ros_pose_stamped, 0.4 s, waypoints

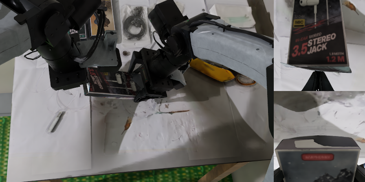R 301 -42 56, -13 55 -82, -98 -20 2, 70. L 275 85 156, 5 -14 -99, -98 -18 -3, 6. Camera 5 -2 713, 39 -6 -92, -3 -100 5
right_pose: {position: {x: 0.3010, y: -0.0421, z: 0.0564}, orientation: {x: -0.739, y: 0.605, z: 0.235, w: 0.180}}
right_gripper: {position: 0.0702}
left_pose: {position: {x: 0.2754, y: 0.0850, z: 0.1558}, orientation: {x: 0.766, y: -0.638, z: 0.063, w: 0.036}}
left_gripper: {position: 0.0056}

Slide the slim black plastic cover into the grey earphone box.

right_pose: {position: {x: 0.3008, y: -0.0420, z: 0.0566}, orientation: {x: -0.741, y: 0.601, z: 0.238, w: 0.182}}
right_gripper: {position: 0.0658}
left_pose: {position: {x: 0.2772, y: 0.0789, z: 0.1538}, orientation: {x: 0.769, y: -0.635, z: 0.064, w: 0.037}}
left_gripper: {position: 0.0027}
